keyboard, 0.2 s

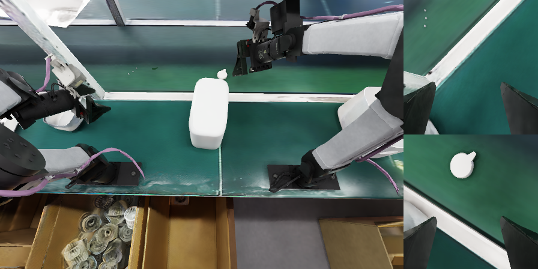R 149 484 457, -49 73 48, 85 27 45, 79. L -340 463 321, 57 48 67, 68 18 -71, 81. Camera 567, -1 92 39, 100 1 0

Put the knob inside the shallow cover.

R> a10 r1 w9 k1 e4 l2 L> a23 r1 s2 k3 q4 x1
